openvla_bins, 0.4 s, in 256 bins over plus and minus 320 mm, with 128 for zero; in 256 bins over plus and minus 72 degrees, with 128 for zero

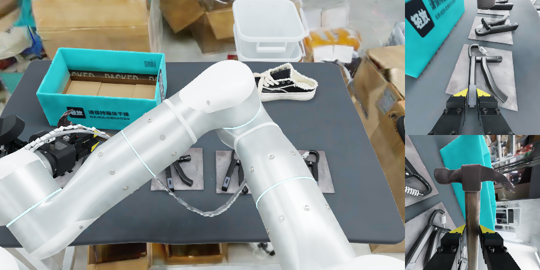R -285 6 910, 37 -34 87, 29 -84 -45, 26. L -501 64 998, 40 50 77, 22 76 -61, 16. Camera 849, 2 -63 -77

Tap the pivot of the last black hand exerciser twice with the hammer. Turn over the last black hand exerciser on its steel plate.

152 113 117 112 126 149 0 128 128 128 128 128 128 0
